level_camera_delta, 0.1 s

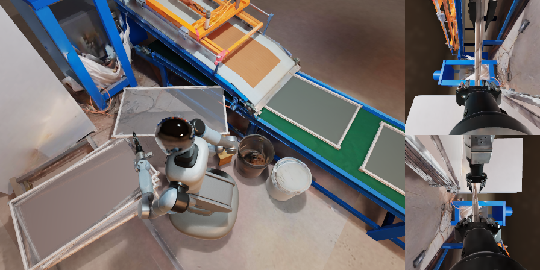R -365 1425 876, -79 2 61, -1 -100 1, 27. L -535 1418 872, -37 -1 93, 0 100 1, 45. Camera 1947, 0 85 52, 100 0 0

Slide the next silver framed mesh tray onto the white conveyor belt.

R499497502501500501473 L503506500499501500507
